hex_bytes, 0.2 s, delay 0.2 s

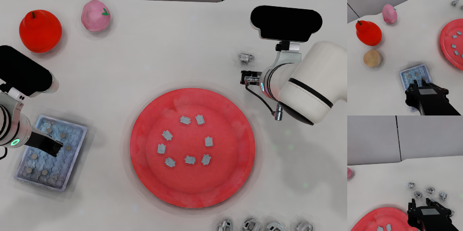R 166 712 355, 2 88 47, 100 1 -7, 40. L -227 734 233, 11 98 17, 85 0 -52, 19. Camera 780, 0 93 36, 100 0 0

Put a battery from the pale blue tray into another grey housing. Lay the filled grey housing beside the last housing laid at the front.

7FD8058317AE8068C35A1800800800800800800AEA
